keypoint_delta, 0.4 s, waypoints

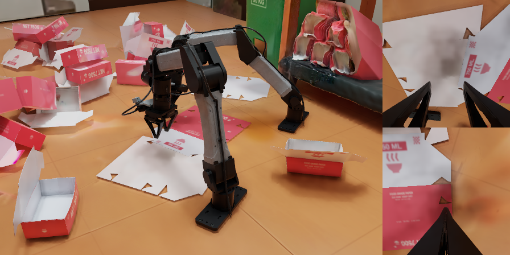R -84 654 1383, -16 97 -17, -79 -2 62, 0. L -107 640 1142, -6 100 -5, 51 7 86, 60. Camera 736, 0 48 88, 100 1 0

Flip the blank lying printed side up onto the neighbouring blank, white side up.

R483521527503501507506502510 L541502526516502490470498517
